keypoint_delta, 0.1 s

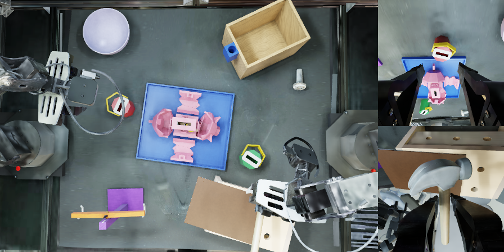R 142 640 -140, -32 91 -26, 91 23 -33, 15. L -271 670 115, 26 96 -4, 15 0 99, 46. Camera 853, -3 100 7, 100 3 0

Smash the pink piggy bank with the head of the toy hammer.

R498498474558521504533507515 L500500500499500495501500504
